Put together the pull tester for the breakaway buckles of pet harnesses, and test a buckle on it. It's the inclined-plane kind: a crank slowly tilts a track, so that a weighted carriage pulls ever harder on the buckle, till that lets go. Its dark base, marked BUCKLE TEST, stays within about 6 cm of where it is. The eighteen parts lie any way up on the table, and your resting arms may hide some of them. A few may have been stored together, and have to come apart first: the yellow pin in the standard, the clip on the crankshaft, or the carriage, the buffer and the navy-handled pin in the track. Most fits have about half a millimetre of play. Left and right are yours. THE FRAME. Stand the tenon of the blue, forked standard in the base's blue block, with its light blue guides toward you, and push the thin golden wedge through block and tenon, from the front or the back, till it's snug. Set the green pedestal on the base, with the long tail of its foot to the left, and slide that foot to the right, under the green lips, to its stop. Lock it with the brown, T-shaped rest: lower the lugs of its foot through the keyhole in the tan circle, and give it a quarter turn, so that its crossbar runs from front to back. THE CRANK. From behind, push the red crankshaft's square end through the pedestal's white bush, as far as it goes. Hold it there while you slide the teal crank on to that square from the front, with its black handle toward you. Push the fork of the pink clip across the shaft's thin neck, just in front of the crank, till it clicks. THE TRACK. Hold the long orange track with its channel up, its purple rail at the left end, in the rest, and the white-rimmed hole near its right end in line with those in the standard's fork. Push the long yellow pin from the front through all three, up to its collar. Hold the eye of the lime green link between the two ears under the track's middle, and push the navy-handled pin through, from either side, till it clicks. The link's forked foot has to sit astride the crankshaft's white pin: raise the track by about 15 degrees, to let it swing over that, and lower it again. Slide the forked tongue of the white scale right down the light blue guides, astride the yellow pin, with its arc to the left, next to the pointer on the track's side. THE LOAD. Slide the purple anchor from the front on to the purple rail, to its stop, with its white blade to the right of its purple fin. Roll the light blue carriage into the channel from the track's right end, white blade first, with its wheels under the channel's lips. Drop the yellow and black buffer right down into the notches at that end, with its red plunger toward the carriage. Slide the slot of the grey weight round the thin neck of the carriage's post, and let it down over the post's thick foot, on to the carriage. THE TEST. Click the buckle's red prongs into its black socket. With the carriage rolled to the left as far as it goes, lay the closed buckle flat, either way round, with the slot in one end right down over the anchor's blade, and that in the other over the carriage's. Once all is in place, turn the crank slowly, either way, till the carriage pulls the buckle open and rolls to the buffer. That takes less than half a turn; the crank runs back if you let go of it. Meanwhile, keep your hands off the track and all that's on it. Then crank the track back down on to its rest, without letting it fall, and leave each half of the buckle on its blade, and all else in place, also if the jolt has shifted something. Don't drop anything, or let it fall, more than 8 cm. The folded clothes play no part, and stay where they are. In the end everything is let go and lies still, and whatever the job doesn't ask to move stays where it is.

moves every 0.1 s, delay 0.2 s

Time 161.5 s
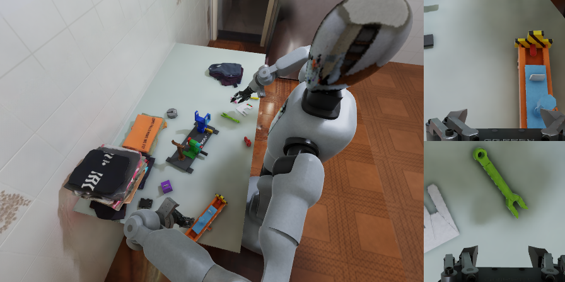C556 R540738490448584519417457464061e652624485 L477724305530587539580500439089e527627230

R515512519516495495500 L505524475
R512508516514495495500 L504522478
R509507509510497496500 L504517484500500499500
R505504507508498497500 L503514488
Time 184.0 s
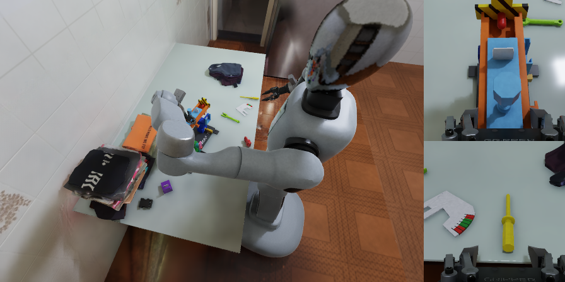C556 R592750517420557516520500598060e677632461 L473707422524588542588499452060e481605310

hold
Re503503495
Re503502495
R501499502
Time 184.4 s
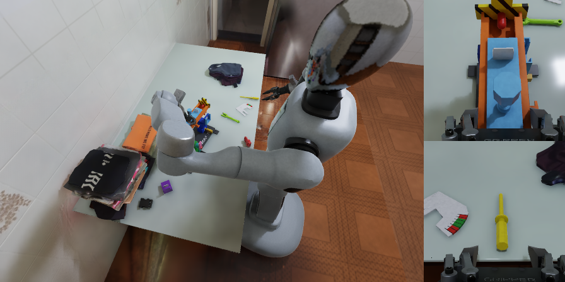C556 R593750519420557519523499597060e677633460 L473708422524588542588499453060e481604310

hold
hold
hold
hold
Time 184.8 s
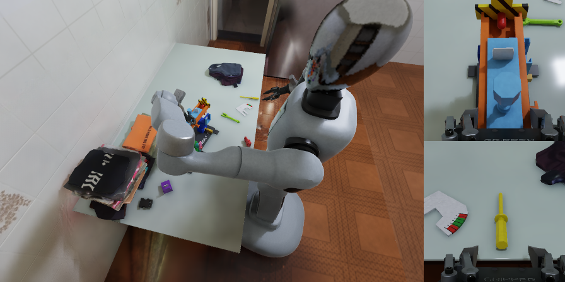C556 R593750519420557520523499597060e678634459 L473707422524588542588499452060e481604310

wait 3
L499503499
L498505498502500500490
L499506498
L499507497
L501505499
L500505499
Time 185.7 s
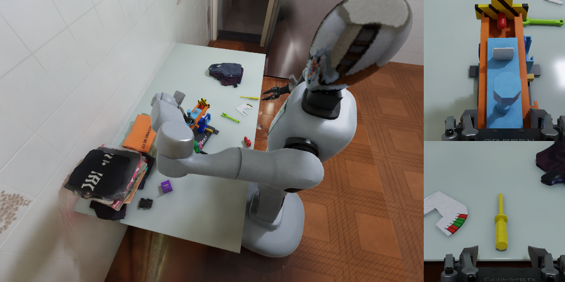C556 R593750519420557520523499597060e678634459 L472709422524587543588500452060e481605309

L500505500
L500505499
L499506499
L499508499e500500504
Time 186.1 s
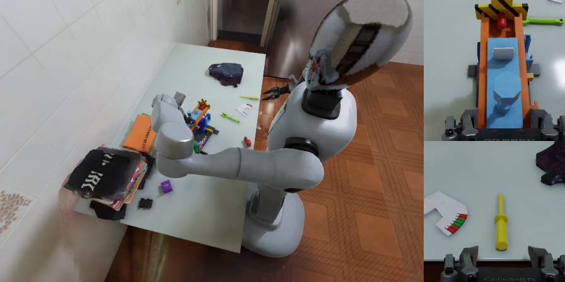C556 R593750519420557520523499597061e678634459 L473710422524587543588500452060e481606309

L499509499e500500504
L499507499
L499506500
L499508500
